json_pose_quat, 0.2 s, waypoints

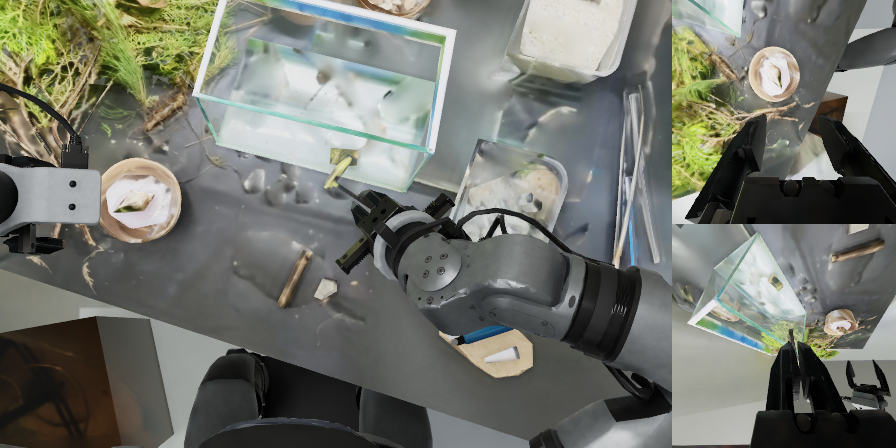R 264 -49 202, 51 33 -79, -70 70 -16, 5. L 257 251 158, 4 -23 -97, -100 -2 -4, 55. Camera 146 5 850, 15 -4 -99, 1 -100 5
{"right": {"position": [0.264, -0.049, 0.202], "rotation": [0.317, -0.385, 0.865, 0.050], "gripper": 0.005}, "left": {"position": [0.257, 0.251, 0.158], "rotation": [0.066, 0.709, -0.695, 0.096], "gripper": 0.055}}

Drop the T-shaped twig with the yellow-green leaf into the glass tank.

{"right": {"position": [0.266, -0.049, 0.202], "rotation": [0.319, -0.381, 0.866, 0.052], "gripper": 0.000}, "left": {"rotation": [0.065, 0.710, -0.694, 0.095]}}
